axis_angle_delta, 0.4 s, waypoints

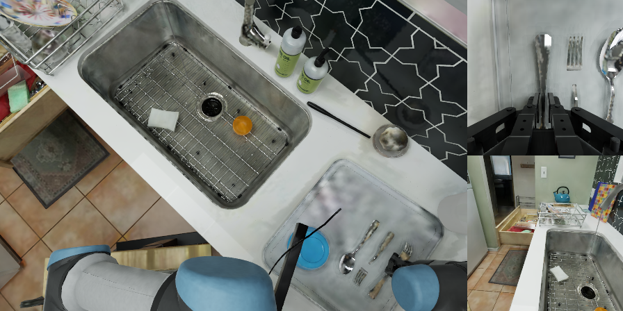R 66 -762 280, -9 10 -99, 73 68 0, 10. Camera 243 -350 1055, 22 -2 -98, -8 -100 0

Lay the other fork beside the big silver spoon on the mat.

position: 0.0 0.0 -0.7; rotation: 0.32 0.26 0.91 0.2; gripper: 2.6
